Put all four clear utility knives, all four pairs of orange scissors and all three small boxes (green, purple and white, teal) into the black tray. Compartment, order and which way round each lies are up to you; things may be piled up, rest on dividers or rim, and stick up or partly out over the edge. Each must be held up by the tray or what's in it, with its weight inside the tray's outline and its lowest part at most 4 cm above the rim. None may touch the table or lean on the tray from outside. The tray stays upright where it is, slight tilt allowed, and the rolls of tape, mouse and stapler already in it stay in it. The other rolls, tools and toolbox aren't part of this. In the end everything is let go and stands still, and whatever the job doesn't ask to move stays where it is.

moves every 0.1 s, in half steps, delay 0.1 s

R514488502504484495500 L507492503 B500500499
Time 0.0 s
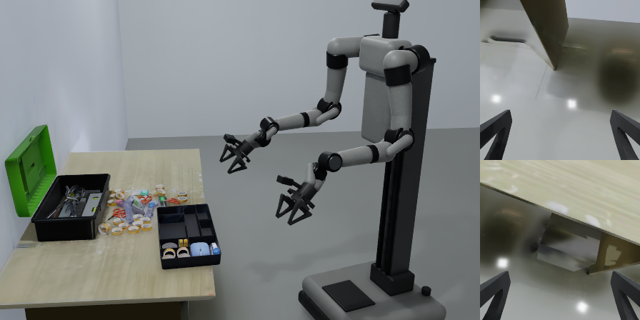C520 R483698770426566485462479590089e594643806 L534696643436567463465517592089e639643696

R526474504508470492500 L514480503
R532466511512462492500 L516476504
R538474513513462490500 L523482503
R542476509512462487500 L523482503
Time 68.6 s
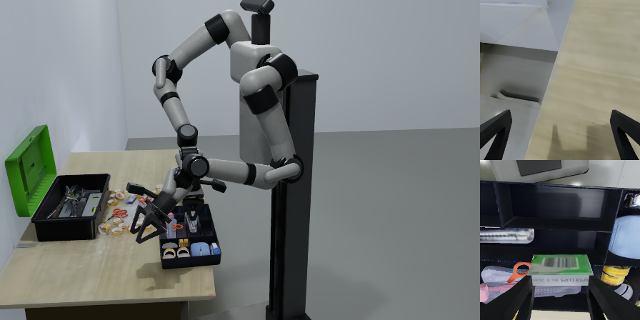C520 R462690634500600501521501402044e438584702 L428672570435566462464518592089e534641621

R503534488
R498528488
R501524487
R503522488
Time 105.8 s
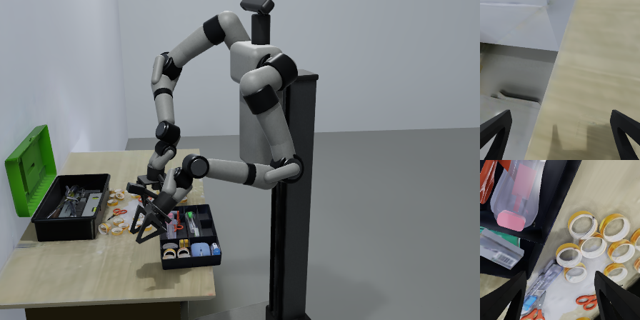C520 R422690662487599501420490440060e436582720 L428672570435566462464518592089e534641621

R430496549509466499500
R432498550509466499500
R433498548507466499500
R434498551507468499500
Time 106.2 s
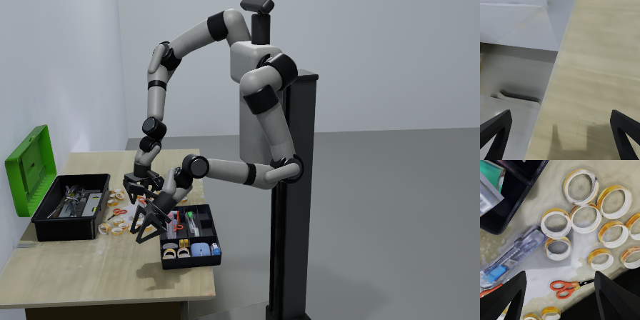C520 R412690668488599501436493423060e435575722 L428672570435566462464518592089e534641621

R433498552507468499500
R436500550507466499500
R441500549507470499500
R461500536505482498500
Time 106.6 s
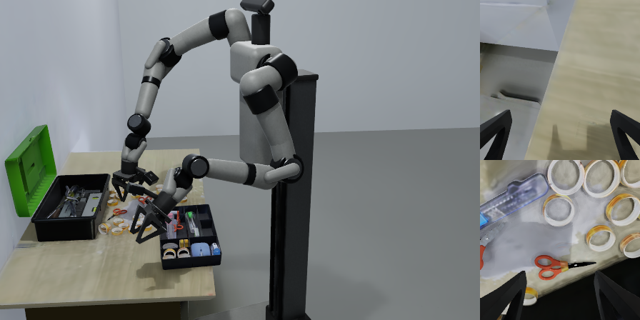C520 R401690675490599501457496410060e435572723 L428672570435566462464518592089e534641621

R473514524504488500500
R479526519503490499500
R480530518503492499500
R496522505501494498500
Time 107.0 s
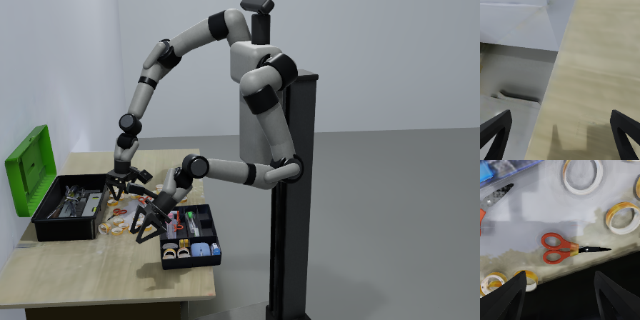C520 R394694682490599504466501406060e435574723 L428672570435566462464518592089e534641621

R497516497
R496514498
R496518500
R497518501
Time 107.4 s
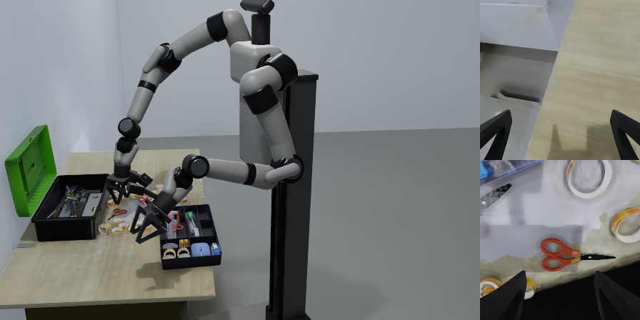C520 R394697682490599504467501406060e435577721 L428672570435566462464518592089e534641621

R497512501
R497510501
R496512500
R496510500
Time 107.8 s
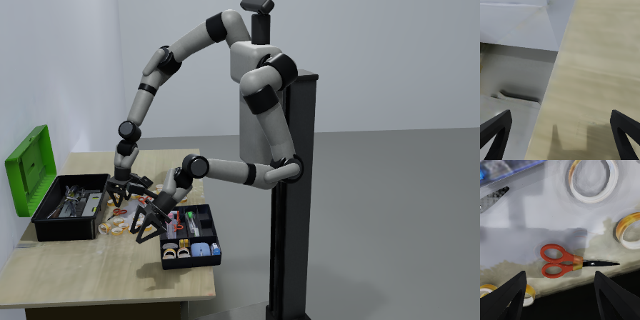C520 R394699682490599504467501406060e435579721 L428672570435566462464518592089e534641621

R498504499
hold
R496500500
R496500500
R495500502
R496500500
